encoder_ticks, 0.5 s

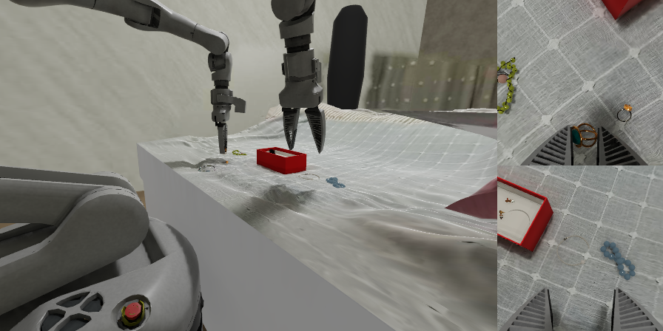R joints 48 -46 -108 -83 124 -57 -28, 609 -202 114, 27 10 -96, 35 -94 0, 73. L joints -46 23 122 -58 -85 66 -24, 576 213 45, 0 0 -100, -65 -76 0, 28. Camera 119 -655 221, 54 81 -24, 83 -56 0
2592,1523,816,1098,3461,1395,1724,73,1524,2305,3435,1390,1077,2803,1769,28

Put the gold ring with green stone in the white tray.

2592,1523,816,1098,3461,1395,1724,73,1533,2247,3433,1455,1089,2807,1736,0
